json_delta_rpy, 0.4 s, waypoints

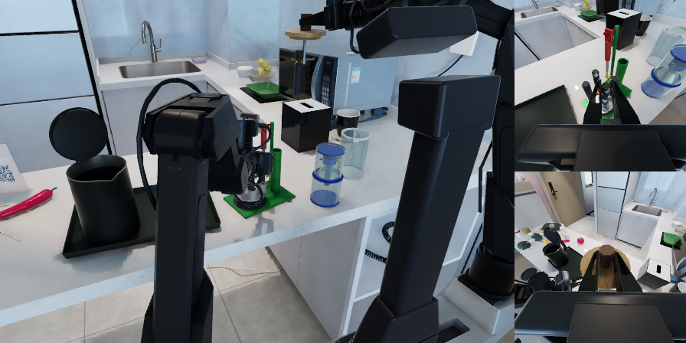R 394 -70 464, 83 52 -19, 53 -85 0, 22. L 404 55 166, 81 -52 -28, -55 -83 -6, 16. Camera -278 333 533, 80 -34 -49, -39 -92 0

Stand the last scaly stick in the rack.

{"right": {"grip": 0.00}, "left": {"position": {"x": -1.9, "y": -2.3, "z": -11.5}, "rotation": {"roll": 0.1, "pitch": 0.1, "yaw": 0.1}, "grip": 0.00}}
